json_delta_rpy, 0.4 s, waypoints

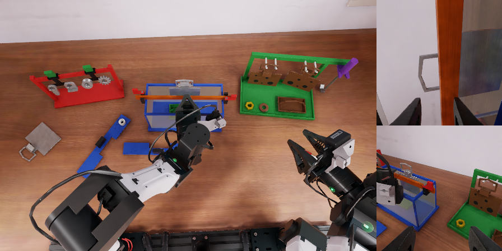R 233 -238 253, 85 48 -20, 49 -87 0, 43. L 393 23 153, 98 2 -20, -20 3 -98, 27. Camera 72 27 797, 35 -1 -94, -4 -100 0

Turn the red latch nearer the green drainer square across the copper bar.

{"right": {"position": {"x": 4.7, "y": 2.0, "z": 3.3}, "rotation": {"roll": -1.8, "pitch": 0.5, "yaw": 0.2}, "grip": 0.49}, "left": {"position": {"x": -44.5, "y": 7.6, "z": 34.1}, "rotation": {"roll": -3.1, "pitch": 1.5, "yaw": -3.4}}}
